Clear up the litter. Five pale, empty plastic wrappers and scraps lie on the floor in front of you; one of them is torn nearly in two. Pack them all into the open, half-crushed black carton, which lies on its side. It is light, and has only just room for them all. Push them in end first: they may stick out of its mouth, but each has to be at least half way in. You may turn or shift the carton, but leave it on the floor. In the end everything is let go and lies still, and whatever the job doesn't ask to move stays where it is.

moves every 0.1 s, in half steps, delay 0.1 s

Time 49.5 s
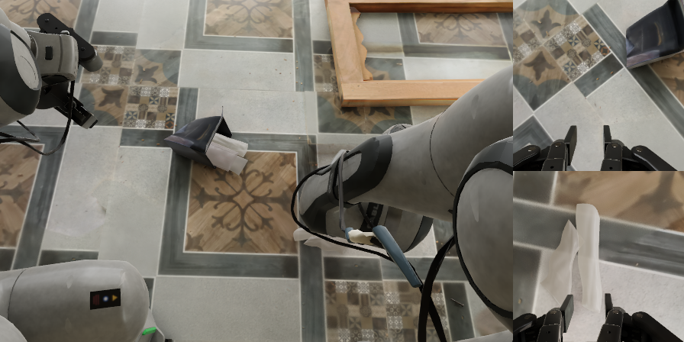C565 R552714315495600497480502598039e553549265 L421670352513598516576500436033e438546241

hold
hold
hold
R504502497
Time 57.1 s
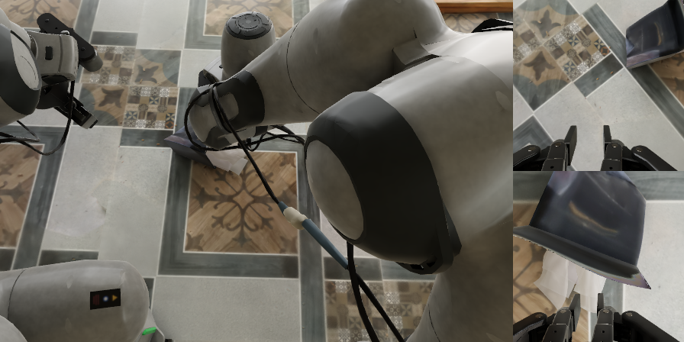C565 R496707362498600500500500600023e534561284 L421670352513598516576500436033e438546241

R473520519
R475518518
R476518516
R476518516
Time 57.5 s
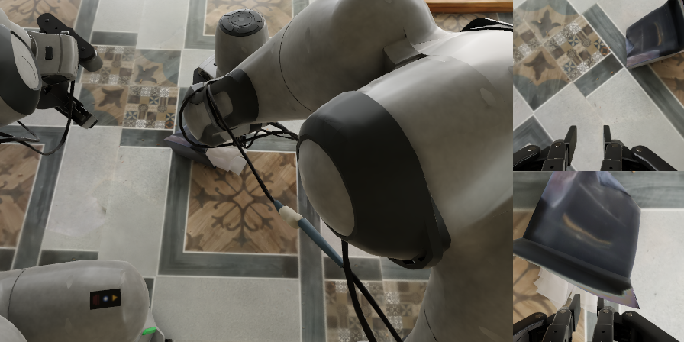C565 R494708364498600500500500600023e533563285 L421670352513598516576500436033e438546241

R478518516
R480518513
R480518513
R484518513
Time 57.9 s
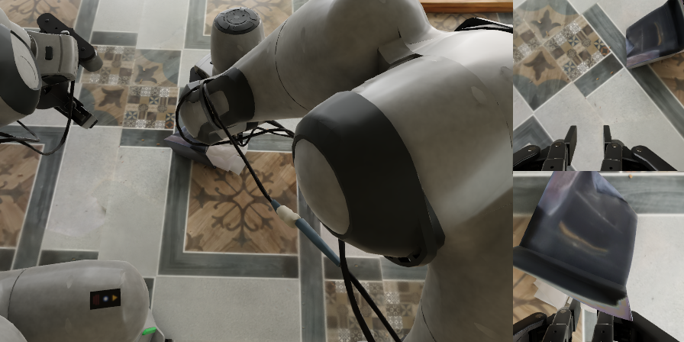C565 R492708364498600500500500600023e532563286 L421670352513598516576500436033e438546241

R485518510
R487518510
R489516510
R489516510
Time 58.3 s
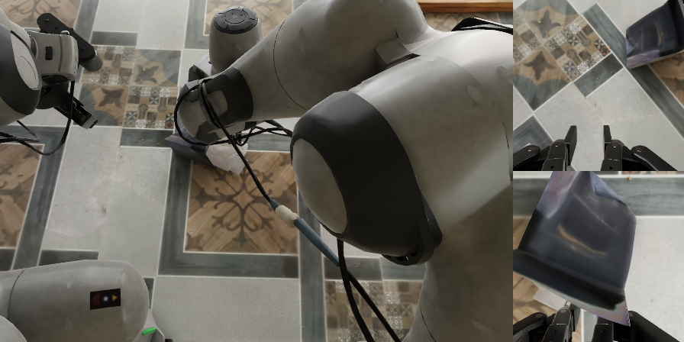C565 R491708365498600500500500600023e532564286 L421670352513598516576500436033e438546241

R489516510
R493512507
R497508505
hold
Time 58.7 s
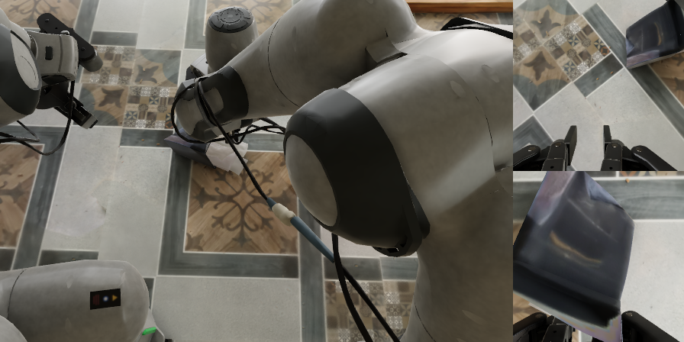C565 R490709366498600499500501600023e531565288 L421670352513598516576500436033e438546241

hold
R504496499
R504496497
R504496497
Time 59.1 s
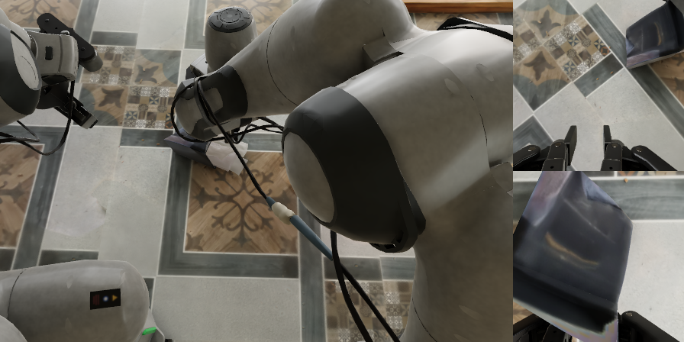C565 R490710366498600498500502600023e531566288 L421670352513598516576500436033e438546241

R501496496
R501496496
R501496496
R501496496
R502496498
R502496498500500500514
R502496498500500500511
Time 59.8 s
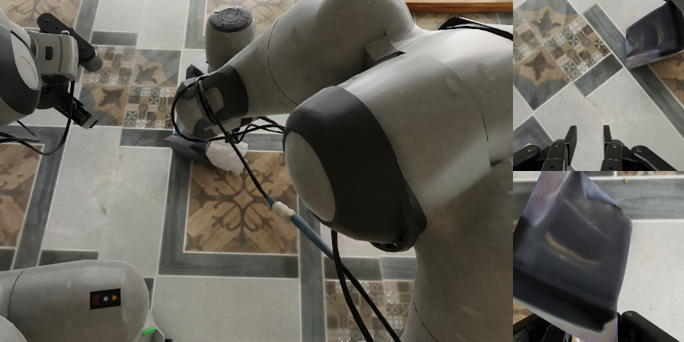C565 R490710366498600498501502600023e531566289 L421670352513598516576500436033e438546241

R501496496500500500511
R503498495500500500505
R503498495
R503500495
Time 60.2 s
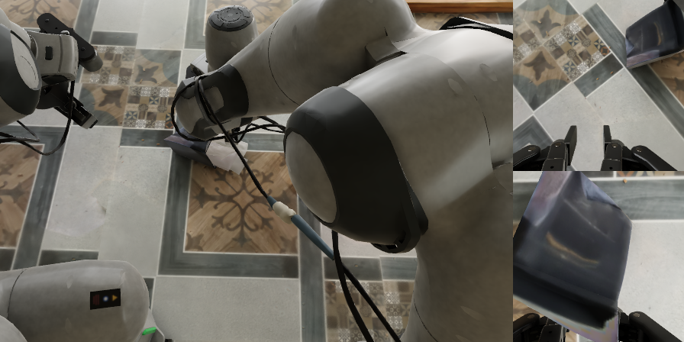C565 R490710366498600498501502600034e531566288 L421670352513598516576500436033e438546241

hold
hold
hold
hold
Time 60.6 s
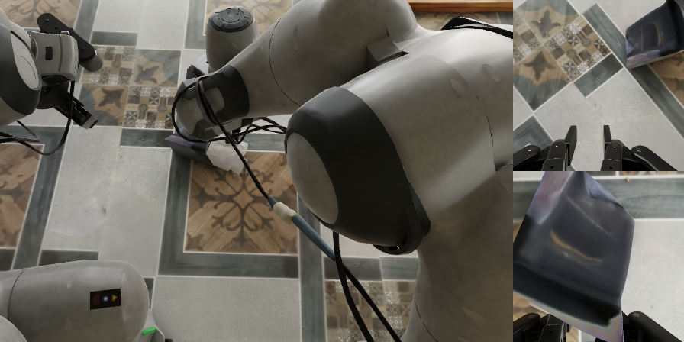C565 R490710366498600498501502600034e532565288 L421670352513598516576500436033e438546241

hold
R518480497
R538458494
R585440489501506504500
R627426482501512508500
R664432474500518512500
R679442470501522516500
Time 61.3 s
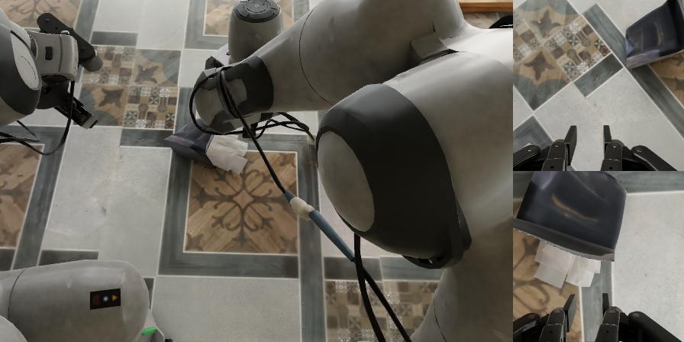C565 R499704366498600499504501600034e536561284 L421670352513598516576500436033e438546241

R683458469503526518500
R682472471505528519500
R678486476507530519500
R677494482509530519500
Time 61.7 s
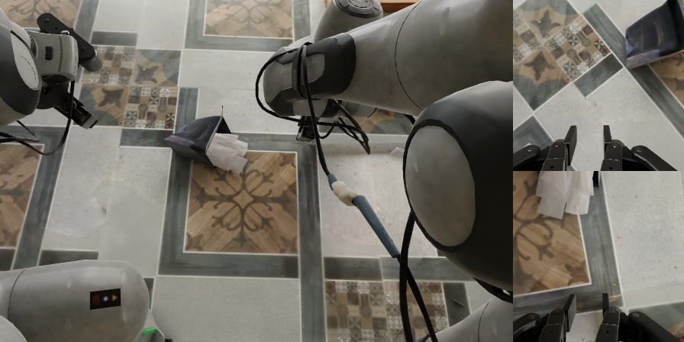C565 R528697362490600499518503598034e549553276 L421670352513598516576500436033e438546241

R678504488511530519507
R677510492513530518507
R678522496513528516508
R678532500512528514500
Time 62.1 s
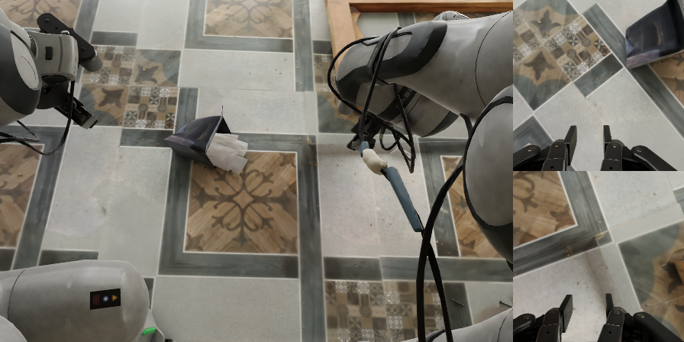C565 R560697358480598505535503593041e558551272 L421670352513598516576500436033e438546241

R665548504512524512500
R651564508512522510500
R618574518509516507500
R593578526507510505500
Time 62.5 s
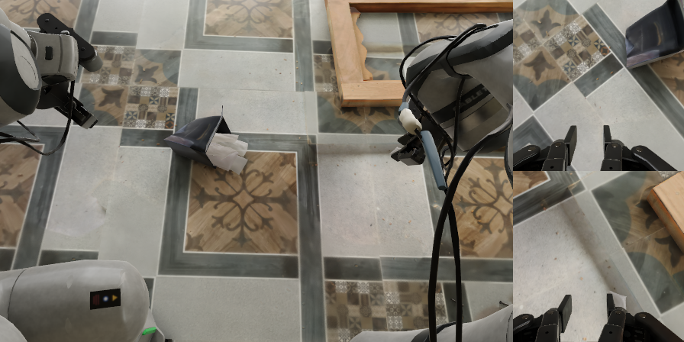C565 R583701355474596512547502588043e565553273 L421670352513598516576500436033e438546241

R564574530504506501500
R544570534
R526552534
R517536532
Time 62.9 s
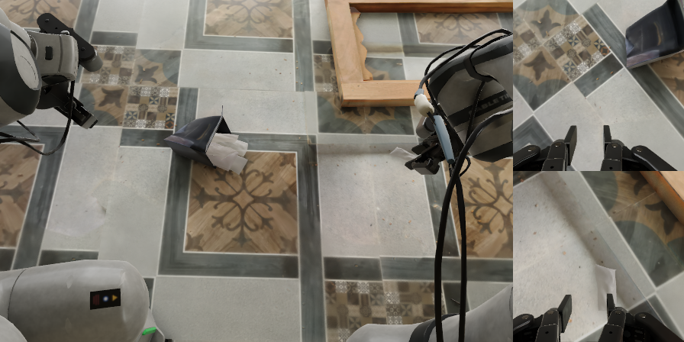C565 R594710354472595513551502586043e571558280 L421670352513598516576500436033e438546241

R513522530
R513514528506500499500
R514510526506500499500
R514512524
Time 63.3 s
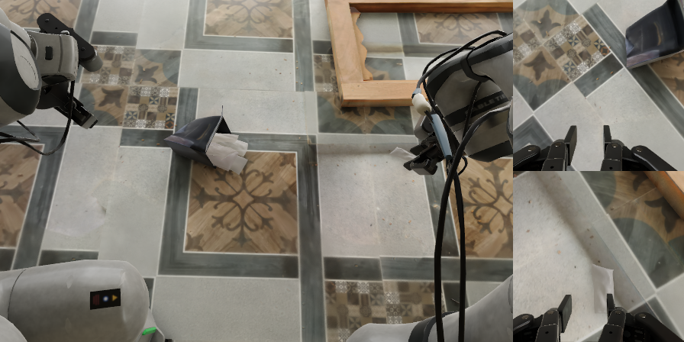C565 R594712355472595514551502586043e572560283 L421670352513598516576500436033e438546241

R511512520
R508512513
R503508508
R501504504
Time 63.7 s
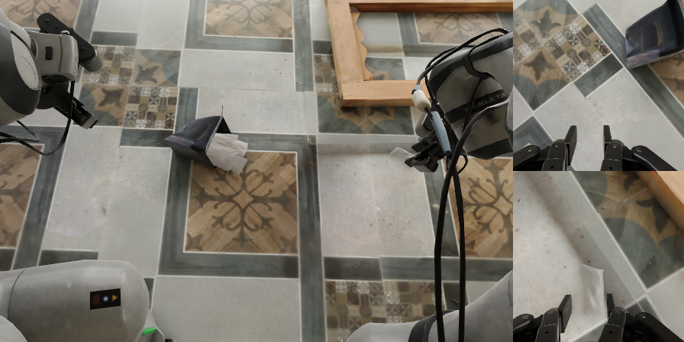C565 R596714357473595515551501586043e573561285 L421670352513598516576500436033e438546241

hold
R500496498
R500496498
R499496496
R499496496
R499496496
R497496496
R497496496
R497496496
R500506498
R502518498500502500500
R501520496
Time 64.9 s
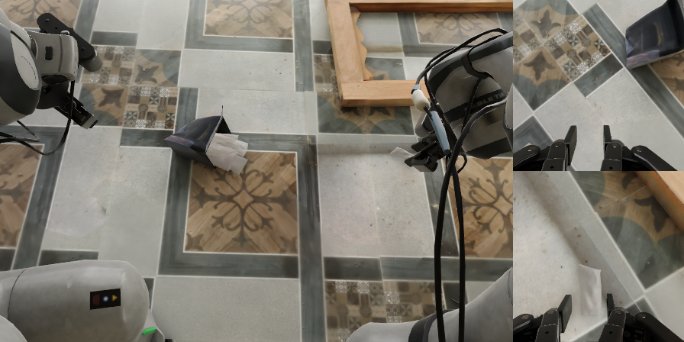C565 R596714358473595516551500586043e574562285 L421670352513598516576500435033e438546241

R501522494
R501520494
R501516494
R501514496
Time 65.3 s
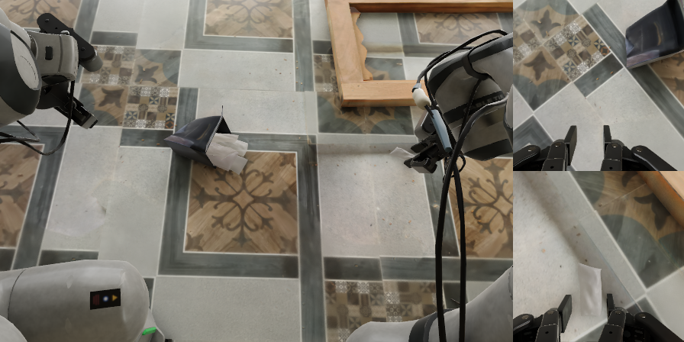C565 R596716358473595516551500586043e574562286 L421670352513598516576500435033e438546241

R502512498
R500510498
R500508498
R500502500500500500460
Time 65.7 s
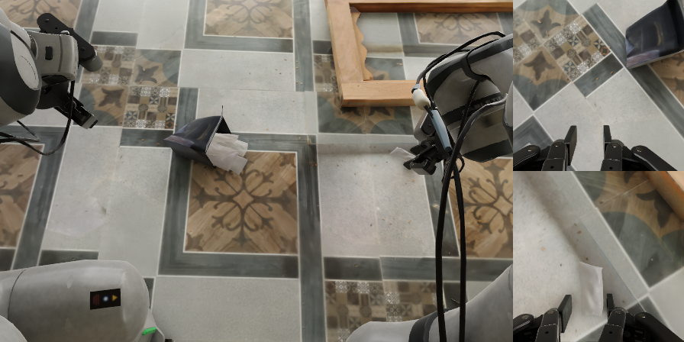C565 R596717357473595516551500586043e574563286 L421670352513598516576500435033e438546241

R500498502500500500460
R500498500500500500460
R497498496498500500469
R483472495498500500477
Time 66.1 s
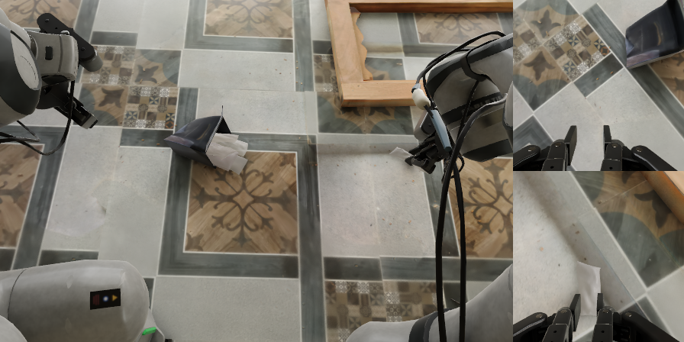C565 R596717358473595516551500586023e574563287 L421670352513598516576500435033e438546241

R468446493498498500477
R419418488498496500477
R371396480498494500490
R323400471498492502490
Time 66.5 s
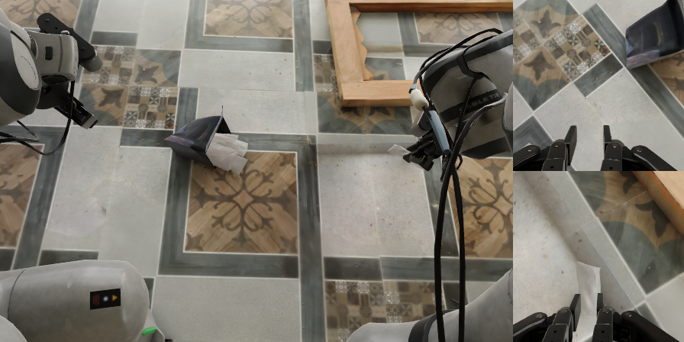C565 R594714358474595517551499586023e573561285 L421670352513598516576500435033e438546241

R297412461496490501490
R292438454496490499490
R298458453497490496490
R305476456499490496490
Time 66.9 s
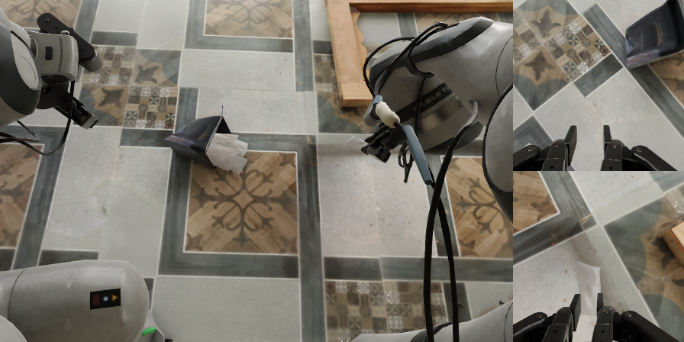C565 R562703357471595514545500589023e561553274 L421670352513598516576500435033e438546241

R308486462500492498490
R311494467500492498490
R311500473500492498490
R314508479500494498490
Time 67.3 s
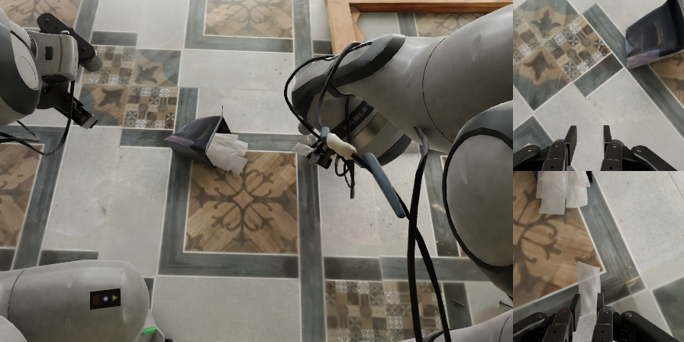C565 R531702352471595512538500593023e552551271 L421670352513598516576500435033e438546241

R315516485500496500490
R345522494
R373524504
R423518512
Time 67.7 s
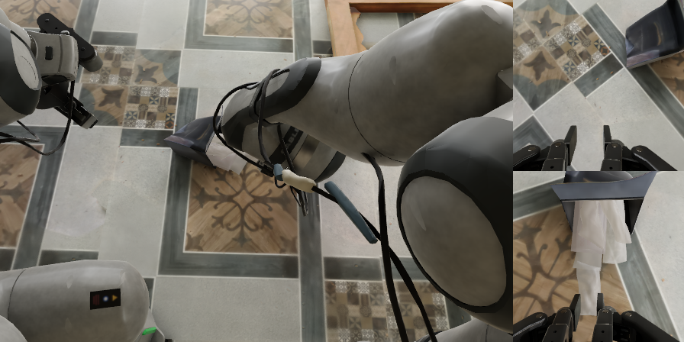C565 R504703348471595511533499594023e545553273 L421670352513598516576500435033e438546241

R462512516
R486506516
R494502515
R496498513
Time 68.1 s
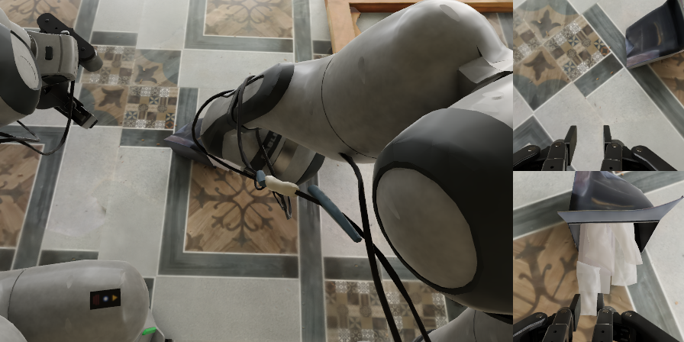C565 R498705348470595511534500594023e542555276 L421670352513598516576500435033e438546241

R496498511
R497498509
R497500505
R496502499
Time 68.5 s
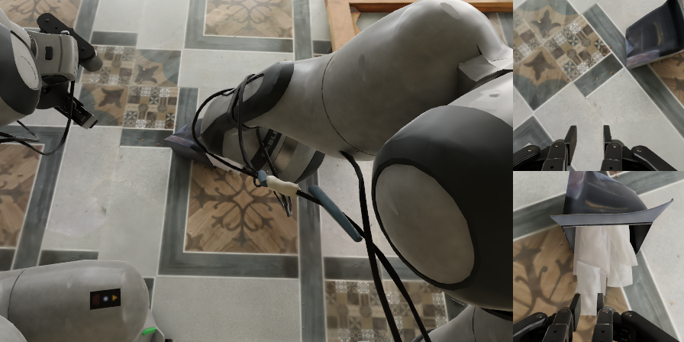C565 R498705350471595512535499594023e542555277 L421670352513598516576500435033e438546241

R495502497
R497500496
hold
hold
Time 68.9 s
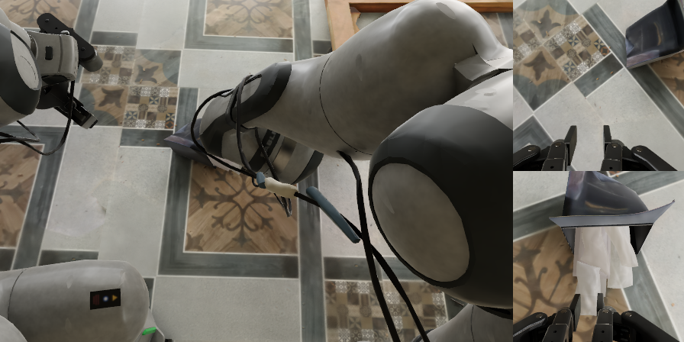C565 R497705350471595511535500593023e542555277 L421670352513598516576500435033e438546241

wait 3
R483500505498496500490
R467500511
R454502517
R449506520
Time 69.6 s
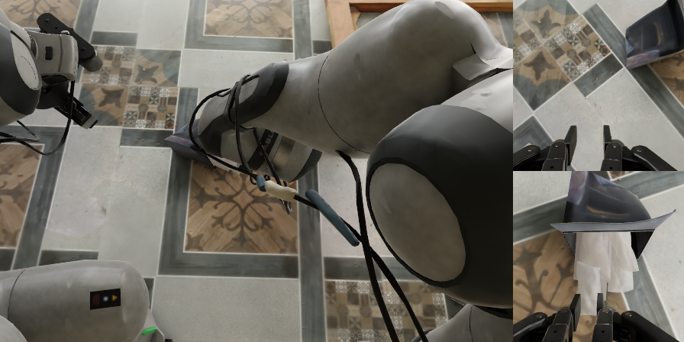C565 R495705350471595510534500594023e541555277 L421670352513598516576500435033e438546241

R452510520
R456512519
R465512520
R469510519
